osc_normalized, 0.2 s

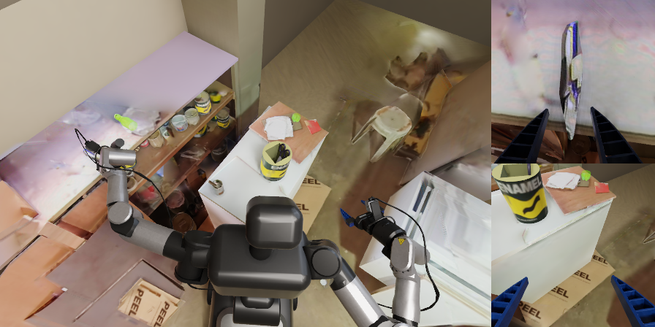R 233 -418 220, 74 30 -60, 38 -93 0, 102. L 430 743 209, 30 63 -72, 91 -42 0, 51. Camera -125 40 1245, 48 2 -88, 3 -100 0

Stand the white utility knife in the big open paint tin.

[0.000, 0.000, 0.000, 0.000, 0.000, 0.000, -1.00, 0.001, 0.002, -0.013, 0.000, 0.000, 0.000, -0.01]
